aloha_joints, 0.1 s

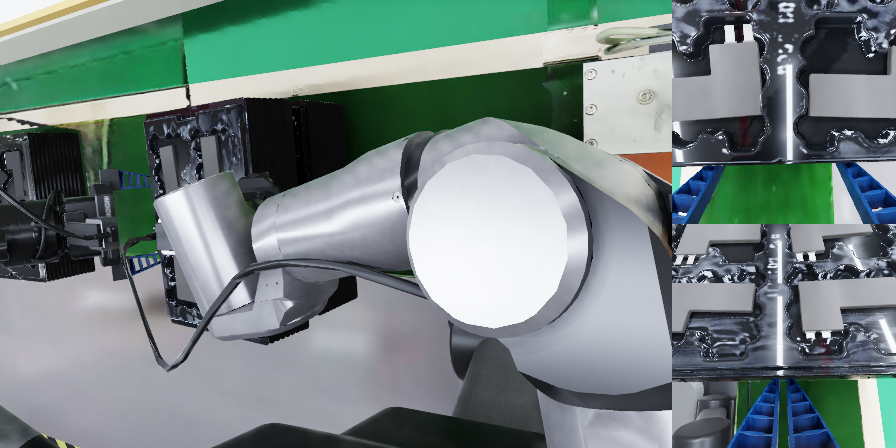R joints -96 -11 82 -93 106 -50 108, 230 255 220, -1 52 -85, 100 2 0, 6. L joints 77 144 -8 -69 32 -72 79, 226 490 189, 2 -50 -86, -100 -2 -1, 101. Camera 304 -195 781, -12 53 -84, -6 -85 -53
[1.347, 2.505, -0.139, -1.196, 0.553, -1.262, 1.377, 1.00, -1.682, -0.195, 1.434, -1.621, 1.855, -0.874, 1.883, 0.06]

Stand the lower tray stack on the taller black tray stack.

[1.410, 2.496, -0.049, -1.167, 0.542, -1.309, 1.364, 1.00, -1.668, -0.168, 1.426, -1.593, 1.874, -0.830, 1.875, 0.06]
